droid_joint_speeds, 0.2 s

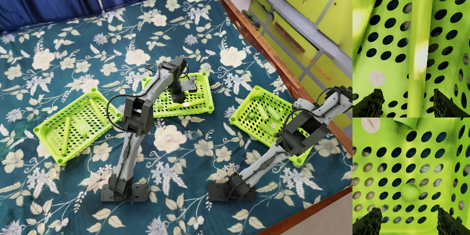R joints -54 127 117 -77 -11 -106, 286 -570 108, 18 8 -98, 77 -63 9, 52. L joints -26 139 128 -70 9 49, 449 -15 72, 8 -21 -98, -97 -24 -2, 50. Camera -154 -15 966, 48 2 -88, 0 -100 -2

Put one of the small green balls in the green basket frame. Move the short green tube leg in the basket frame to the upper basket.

[0.00, 0.00, 0.00, 0.00, 0.00, 0.00, 0.43, -0.01, 0.01, 0.01, -0.02, -0.02, -0.02, 0.46]
